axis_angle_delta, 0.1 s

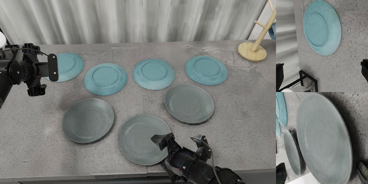R 264 -88 52, 64 51 -57, -45 -36 -82, 98. L 521 308 151, 73 4 -68, -68 -4 -73, 98. Camera 13 -5 657, 62 -2 -78, -3 -100 0

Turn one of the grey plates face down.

right position: 0.8 0.7 -0.1; rotation: 0.69 -0.70 0.19 1.1; gripper: 9.8
left position: 0.0 0.0 0.0; rotation: -0.43 0.90 -0.06 0.1; gripper: 9.8
